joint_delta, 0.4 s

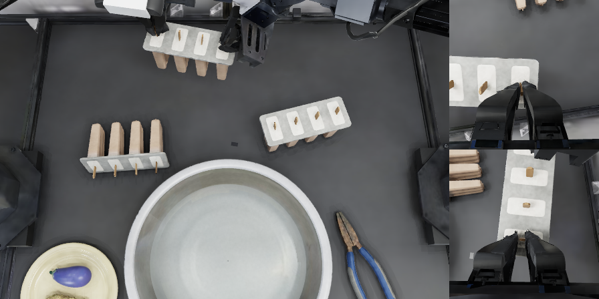R joints -33 14 3 25 41 -42, 244 8 183, 7 61 -79, 99 -11 0, 8. L joints 42 23 -19 -9 98 141, 267 128 188, -26 5 -96, 15 99 1, 3. Camera -149 3 795, 30 1 -95, 0 -100 -1

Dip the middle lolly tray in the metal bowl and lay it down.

R460556490550461433492 L528542505508442534497
